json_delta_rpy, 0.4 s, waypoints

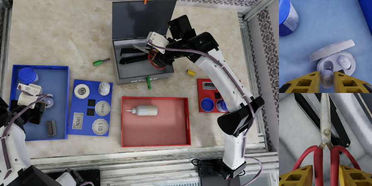R 467 -27 119, 22 32 -92, 90 -43 6, 30. L 291 430 51, 49 -20 -85, -32 -95 5, 14. Camera 153 202 860, 20 -19 -96, -5 -98 19

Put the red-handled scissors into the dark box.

{"right": {"position": {"x": -0.4, "y": 0.2, "z": -44.4}, "rotation": {"roll": 0.0, "pitch": 0.2, "yaw": 0.2}, "grip": 0.00}, "left": {"position": {"x": -3.5, "y": 2.4, "z": 2.5}, "rotation": {"roll": 0.5, "pitch": 0.4, "yaw": 0.0}, "grip": 0.31}}
